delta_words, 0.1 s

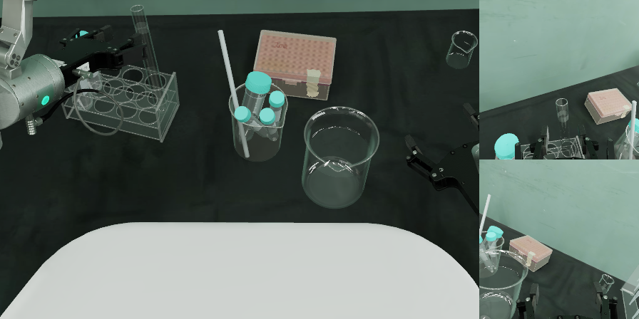R 240 691 518, -34 9 94, 88 -33 35, 71. L -159 677 655, 49 37 79, 87 -23 -43, 41. Camera 839, 0 82 57, 100 0 0

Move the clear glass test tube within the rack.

R right 0 L right 13 down 7 away 16 tipaway 1 close 1
